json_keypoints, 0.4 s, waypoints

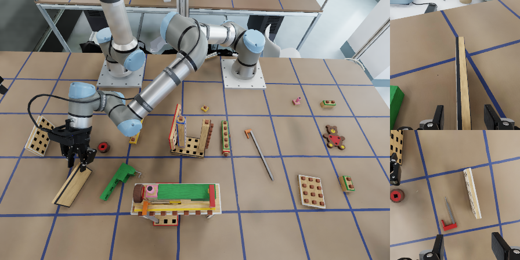R 459 -587 345, 0 0 -100, -16 -99 0, 59. L 632 -403 99, 67 -22 -71, -32 -95 0, 50. Camera 869 24 809, -50 5 -87, 2 100 4
{"right": {"points": [458.1, -587.9, 464.5, 465.0, -548.7, 344.7, 452.2, -626.1, 344.3]}, "left": {"points": [551.9, -376.3, 184.8, 620.5, -436.5, 99.3, 643.0, -370.1, 99.4]}}

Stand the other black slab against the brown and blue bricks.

{"right": {"points": [458.2, -587.8, 464.5, 465.0, -548.7, 344.7, 452.3, -626.2, 344.4]}, "left": {"points": [564.8, -380.7, 171.7, 633.4, -440.9, 86.4, 655.8, -374.9, 86.4]}}
